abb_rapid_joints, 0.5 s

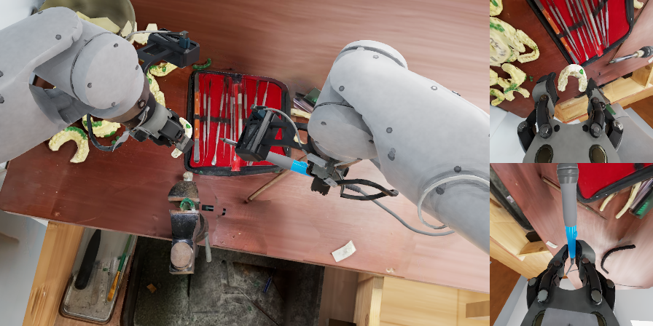R joints 29 -76 -35 -74 17 -26 68, 476 -84 94, 0 0 -100, 98 -20 0, 13. L joints -3 -51 -4 -83 -8 21 -73, 494 151 96, 9 -22 -97, -36 -92 18, 55. Camera 237 -12 778, 33 6 -94, 18 -98 0
T_ROB_R: MoveAbsJ [29.2,-76.1,-34.6,-73.9,17.1,-26.3,68.4], vmax, fine, tool0;
T_ROB_R: g_MoveTo 12.6;
T_ROB_L: MoveAbsJ [-2.6,-51.4,-3.5,-82.6,-8.4,20.5,-73.3], vmax, fine, tool0;
T_ROB_L: g_MoveTo 54.6;

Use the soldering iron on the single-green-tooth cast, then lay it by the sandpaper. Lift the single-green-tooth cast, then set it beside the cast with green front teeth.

T_ROB_R: MoveAbsJ [32.0,-67.5,-36.8,-85.3,13.1,-24.5,65.5], vmax, fine, tool0;
T_ROB_R: g_MoveTo 0.0;
T_ROB_L: MoveAbsJ [-5.5,-41.0,1.6,-89.9,-8.0,17.7,-73.3], vmax, fine, tool0;
T_ROB_L: g_MoveTo 14.0;
